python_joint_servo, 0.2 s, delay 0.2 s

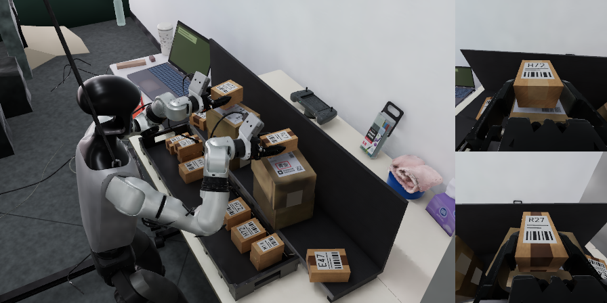R joints -66 -40 11 -17 85 54 -71, 407 -139 286, 99 -8 -14, -8 -100 1, 48. L joints -64 38 -15 -24 -84 52 85, 386 143 288, 97 22 -9, 22 -98 -1, 60. Camera -117 -874 994, 35 69 -64, 89 -46 -1
right.servo_j([-1.144, -0.704, 0.200, -0.305, 1.490, 0.940, -1.233])
right.gripper.move(0.048)
left.servo_j([-1.123, 0.664, -0.259, -0.413, -1.469, 0.899, 1.491])
left.gripper.move(0.060)

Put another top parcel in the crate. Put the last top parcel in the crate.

right.servo_j([-0.799, -0.988, -0.226, -0.581, 1.782, 1.060, -0.877])
right.gripper.move(0.037)
left.servo_j([-0.883, 0.902, 0.006, -0.565, -1.613, 0.923, 1.327])
left.gripper.move(0.050)
